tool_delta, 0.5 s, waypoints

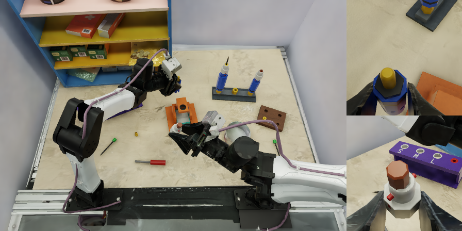R 9 640 306, -83 -12 54, 54 8 84, 28. L 17 798 593, 79 35 51, 54 1 -84, 26. Camera 949, 0 87 49, 100 0 0

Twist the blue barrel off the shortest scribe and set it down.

R500501500500500501472 L455471537499504506474
